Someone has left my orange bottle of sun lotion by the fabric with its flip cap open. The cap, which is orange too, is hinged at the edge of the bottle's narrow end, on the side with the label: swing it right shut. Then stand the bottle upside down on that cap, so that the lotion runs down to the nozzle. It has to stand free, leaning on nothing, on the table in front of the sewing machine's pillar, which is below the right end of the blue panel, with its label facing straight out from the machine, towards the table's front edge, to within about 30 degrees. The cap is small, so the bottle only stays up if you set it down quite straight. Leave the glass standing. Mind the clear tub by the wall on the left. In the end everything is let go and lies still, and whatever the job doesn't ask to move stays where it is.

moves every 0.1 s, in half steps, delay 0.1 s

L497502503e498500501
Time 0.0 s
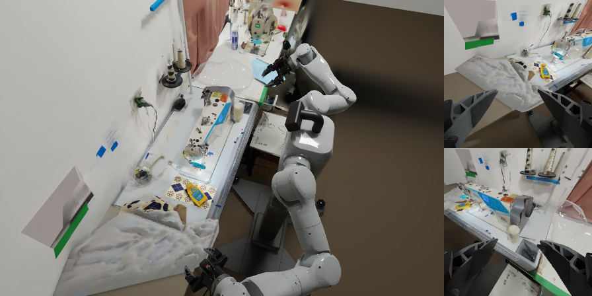C555 R563749545420558488483498599080e654730488 L477749304446558561574498567079e582735292

L490504511e496502500
L479508525503502503500e489506501
L467512539504504505500e483510501
L458518552506504504500e478512501
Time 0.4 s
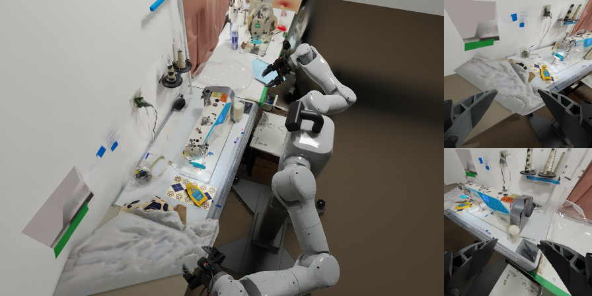C555 R563749545420558488483498599080e654730488 L474750307445557562574499567079e581736292

L451518566507504506500e474514501
L448522579507504506500e470516503
L447522590509506505500e466516502
L445522602509506505500e461516502
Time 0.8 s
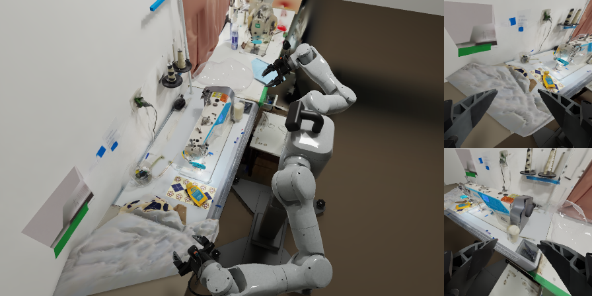C555 R563749545420558488483498599080e654730488 L464754320444551565575499566079e576738293

L445522611509506505500e460516503
L452522621510506502500e456514505
L457522627510504502500e456512505
L465524630509504500500e454510506
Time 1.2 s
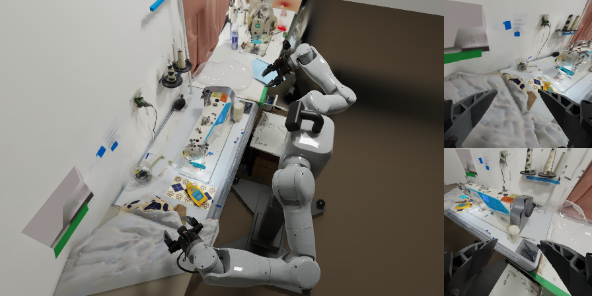C555 R563749545420558488483498599080e654730488 L452758342444545569576497564079e567741293

L477526632506504499500e452508506
L485528630505504498500e452504506
L495530628504504494500e452502506
L504534619501502493500e452500506
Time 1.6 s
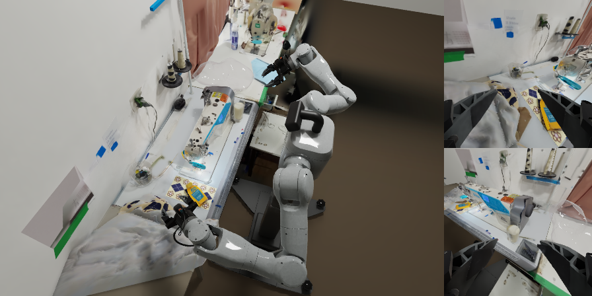C555 R563749545420558488483498599080e654730488 L447763367444542571577493564079e558742294

L514538612497500493500e456496505
L524544601496500491500e458492504
L532548589493500490500e459490506
L536554574491500489500e462490504
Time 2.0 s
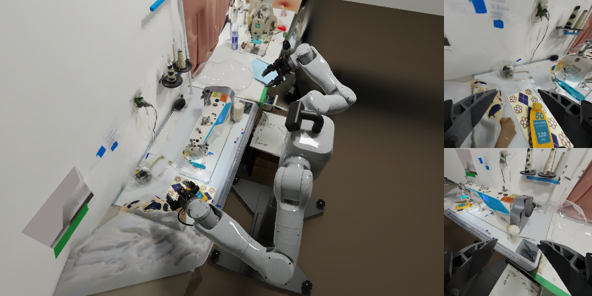C555 R563749545420558488483498599080e654730488 L449771387445547569575490566079e550741295

L542556562489498490500e464488503
L545558545484496490500e469486503
L549558535484498490500e470486503
L548556522484498490500e474484501
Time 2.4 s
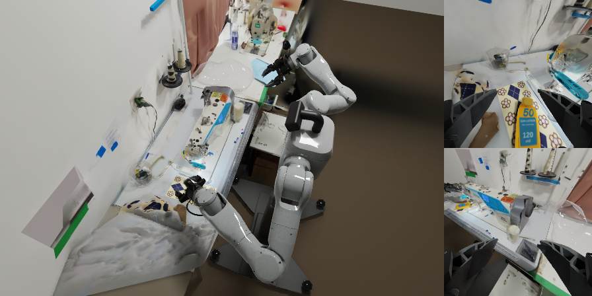C555 R563749545420558488483498599080e654730488 L456783397447557563571491569079e543739296

L546554510482496490500e477484502
L545550502481496493500e480486500
L542546496483496492500e483486501
L538540491485496491500e487488500
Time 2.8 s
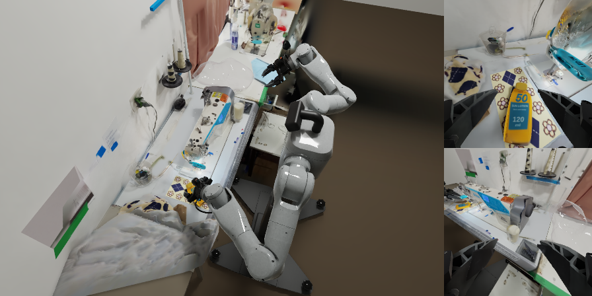C555 R563749545420558488483498599080e654730488 L465793398448567553568495573079e539736296

L530532489487498495500e488488499
L525526488488498497500e491490500
L519518489492498497500e494494501
L512510497e497496499
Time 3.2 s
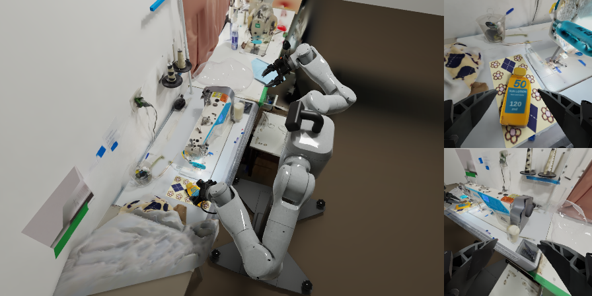C555 R563749545420558488483498599080e654730488 L470799396449573545566499575079e536734296

L504504498e498498501
hold
hold
hold
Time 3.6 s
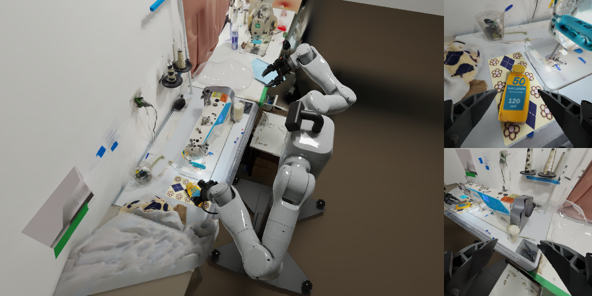C555 R563749545420558488483498599080e654730488 L471800396450574545566499575079e536734296

hold
R500500500500500500460 L496510502497502499500
R500500500500500500460 L495520504
R500500500500500500460 L495516504
R500500500500500500460e508482498 L495516504
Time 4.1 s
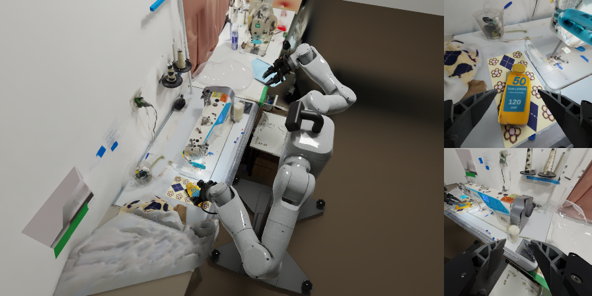C555 R563749545420558488483498599041e654730488 L470802396450574544567500575079e536735297

R500500500500500500465e509480500 L494518505
R503502501501500497482 L494520505
L495518504500502500500
L495514504
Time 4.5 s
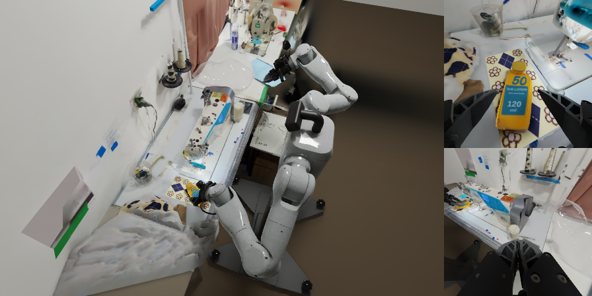C555 R564749545420559488484498599000e655728488 L469805397450574545567500574079e536738299

L495514504
L495512504
Re506482499 L496512502
Re508482498 L496512502
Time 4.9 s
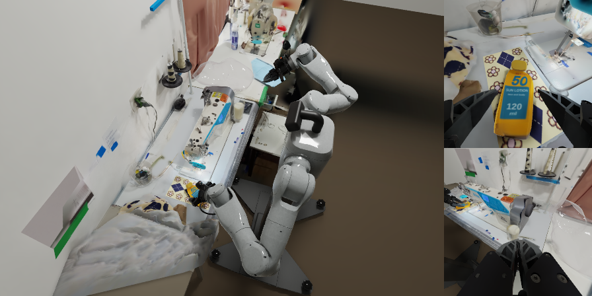C555 R563748545420558488484498599000e655728488 L468808397450574545567500574079e535739300

R502504499 L497510503
L497510503
L497508503
L497510503
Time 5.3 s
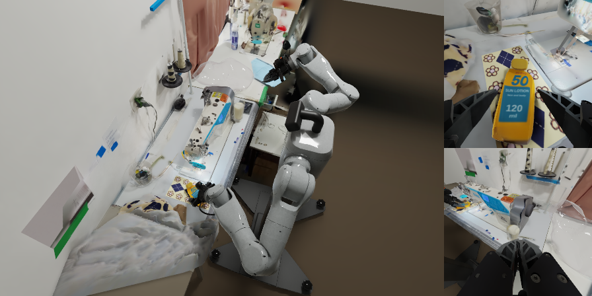C555 R563749545420559488483498599000e656726488 L468810398450574545567500574079e535741300

L497510503
L499510503
L496508502
L497510503
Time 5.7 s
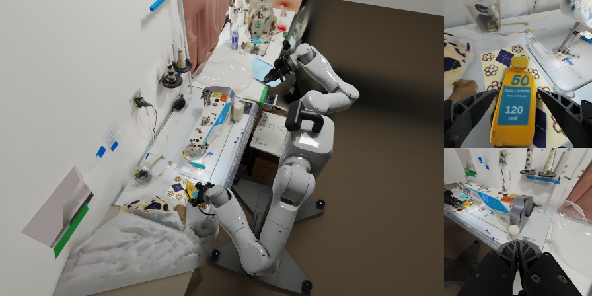C555 R563749545420559488484498599000e656726488 L467811398450574545567500574079e535742301

L497510503
L499508503
L498504501499500498460
L500504500497500499460
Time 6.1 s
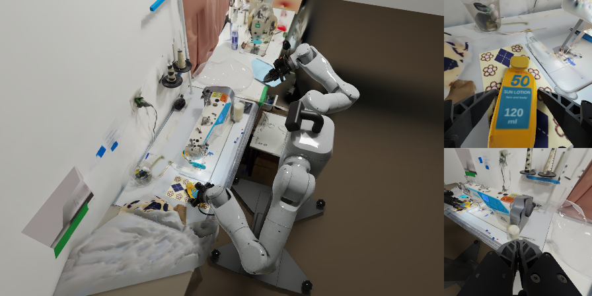C555 R563749545420559488484498599000e656726488 L467812399450574545567500574072e535743302

L499504498498500501460
L501504497500500500460
L501504497500500500460
L501504497499500498460
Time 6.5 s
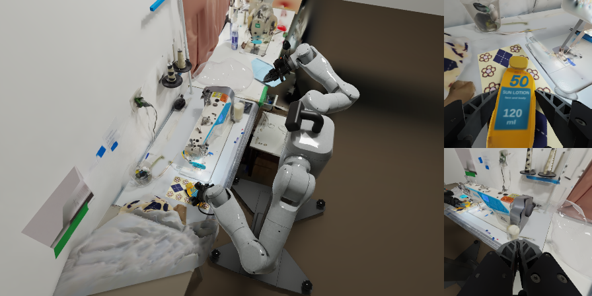C555 R563749545420559488484498599000e656726488 L467812399450574545567500574060e535743302

L501504497499500498460
hold
hold
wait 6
L507486492
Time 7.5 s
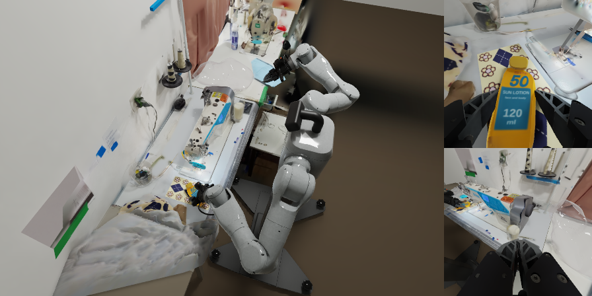C555 R563749545420559488484498599000e656726488 L467813399451574545567500574059e535742302

L514472487
L535458499499512503490
L552450513502522505490
L548466518502522504490
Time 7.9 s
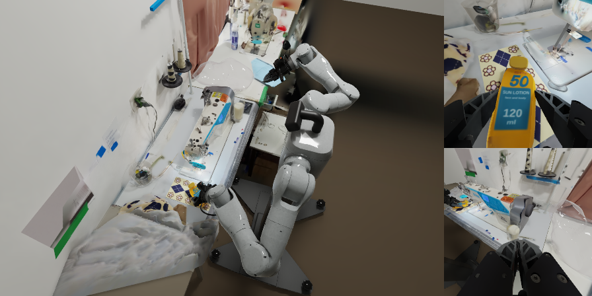C555 R563749545420559488484498599000e656726488 L472808397453575546571501571059e536738299

L533484516501516502490
L530492517501514502490
L528492518502516504490
L530492517501516502490
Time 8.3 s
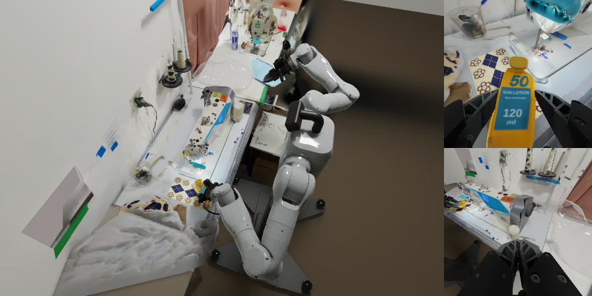C555 R563749545420559488484498599000e656726488 L479805400458575551579502562059e536734296

L520494511501510502490
L519490513503510501490
L523490516503514501490
L526490519501516502490
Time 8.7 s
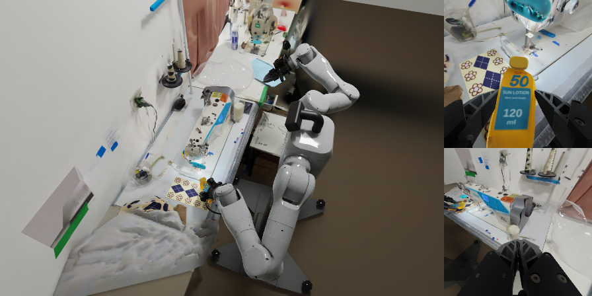C555 R563749545420559488484498599000e656726488 L484805402462575555584503555059e536732295

L526488519502514504490
L526488519502516504490
L517490512501510502490
L515486513501510502490
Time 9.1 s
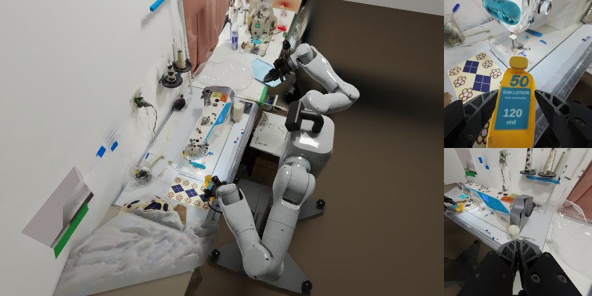C555 R563749545420559488484498599000e656726488 L489804404467574558589504546059e536731295

L517482519501514502490
L521480521502516504490
L519478522502516504490
L521482521503516501490
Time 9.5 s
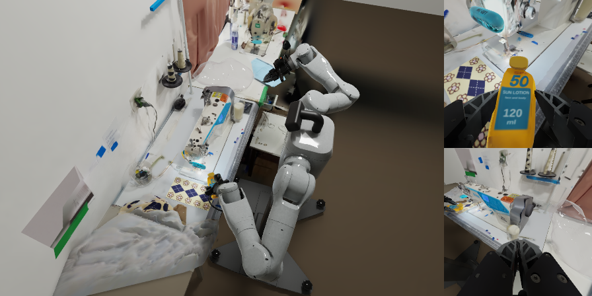C555 R563749545420559488484498599000e656726488 L492802407471574560592505538059e535731295

L524466533502524504490
L531450543502532504490
L531436554502536505490
L529438553503538507490
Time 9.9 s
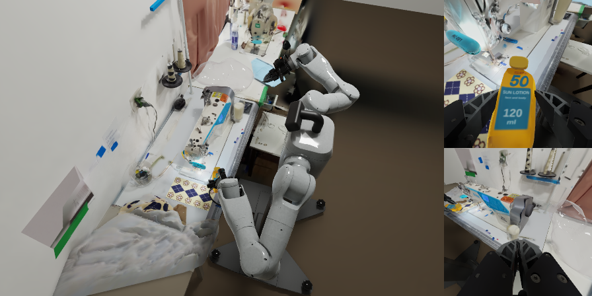C555 R563749545420559488484498599000e656726488 L498796413483575564598506520059e533731297

L529436553503538507490
L530438550502536505490
L523446545502530505490
L516458535502524504490
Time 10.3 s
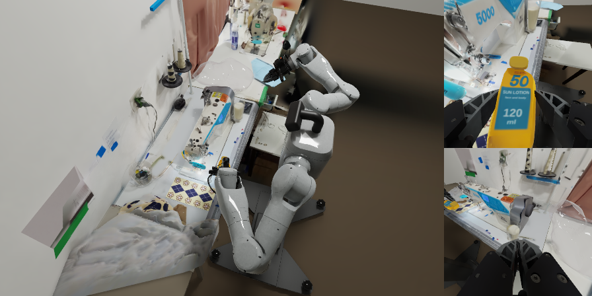C555 R563749545420559488484498599000e656726488 L505785422498574567599508494059e527733301

L506476517502512504490
L499488507
L501496502
L502496504
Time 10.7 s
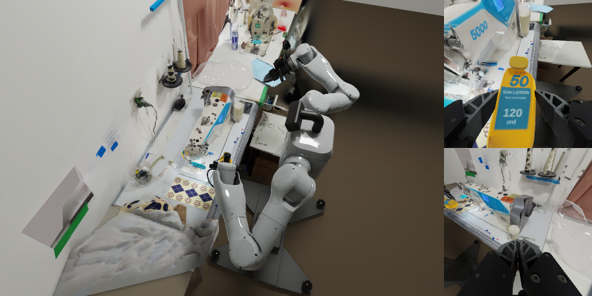C555 R563749545420559488484498599000e656726488 L506782425501574567599510487059e524734304

L502496504
L502496504
L502496504
hold
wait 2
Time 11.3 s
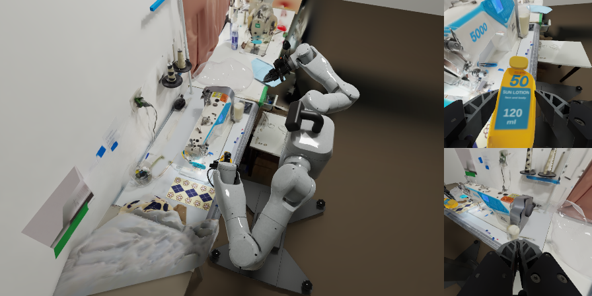C555 R563749545420559488484498599000e656726488 L506781425501574568599510487059e524734304

R492498497500498500500e497500503
R466496489503492501500e490496518
R432490476505482502500e480490533
R399486456508474503500e468484550
R374482436511466504500e456478562
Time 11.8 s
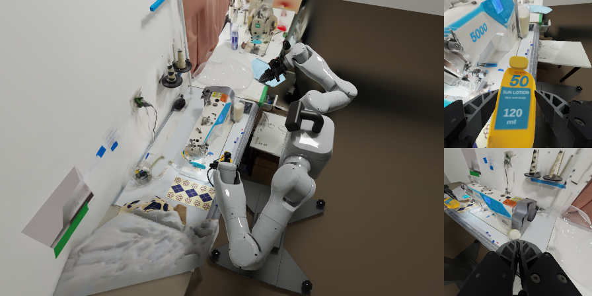C555 R557748543420558484478496597000e654725491 L506781425501574568599510487059e524734304

R359484413511460506500e444470570
R352486387512456503500e430464574
R355490362512452501500e418456575
R364494338510450502500e407450571
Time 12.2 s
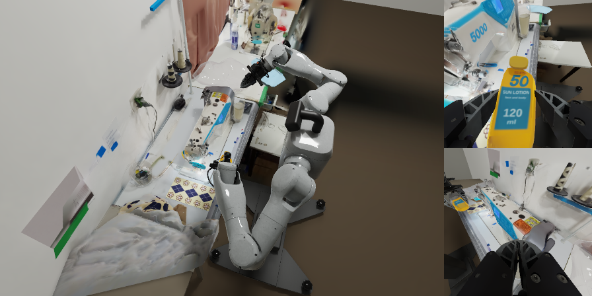C555 R529744527424557469455487588000e643719505 L506781425501574568599510487059e524734304

R383506320509450500500e398444562
R408516309510450498500e393440551
R436526303509452496500e389436540
R464540305507454492500e387438527
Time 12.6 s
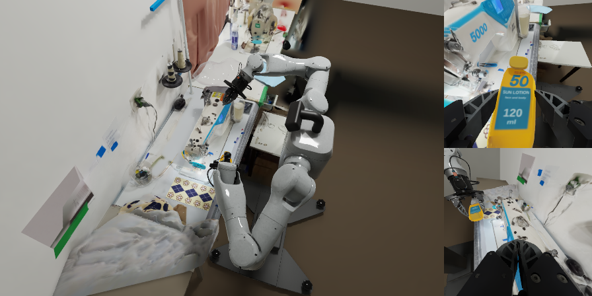C555 R503744488439559447426480564000e620706518 L506781425501574568599510487059e524734304

R491550317506458489500e388436516
R510550339508462488500e396434503
R526552360508468488500e403442494
R535554385508472488500e415448486
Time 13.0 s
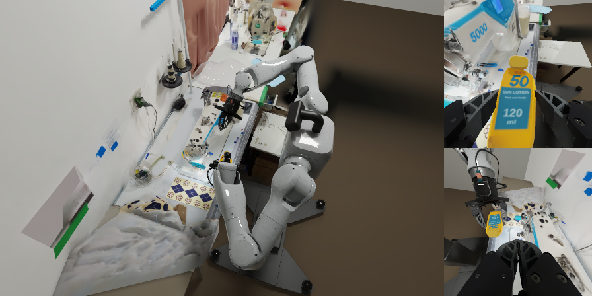C555 R501753452459565436410484541000e599694521 L506781425501574568599510487059e524734304

R542550408508478488500e426456483
R537544432508484490500e442464483
R531532453506488493500e458474484
R521520473503492497500e473484490
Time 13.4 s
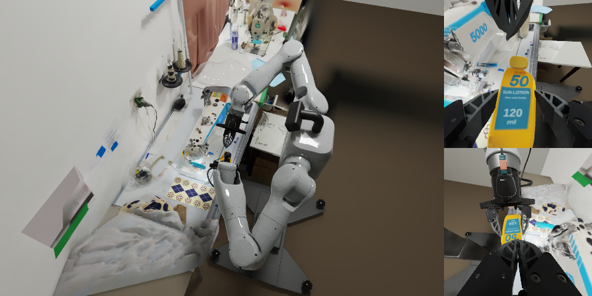C555 R508762435473570434404489527000e586686518 L506781425501574568599510487059e524734304

R509508491e489494496
hold
hold
hold
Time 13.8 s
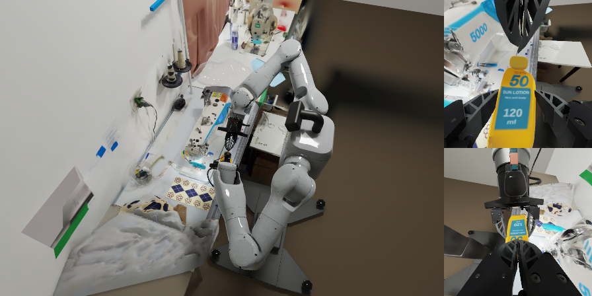C555 R510764433476571434404490525000e583684517 L506781425501574568599510487059e524734304

hold
R498510495
R495522489
R494524487
R494524492
R494526492
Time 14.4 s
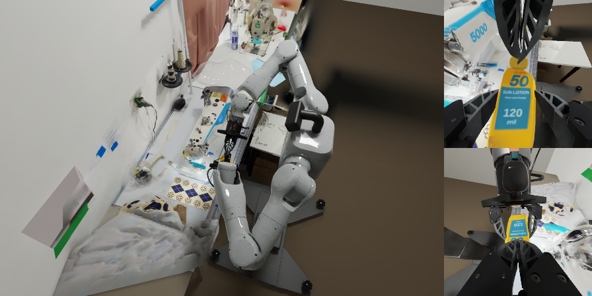C555 R509767431476571434404490525000e580685516 L506781425501574568599510487059e524734304

R497520503
R502510514
R504502523
R502498523
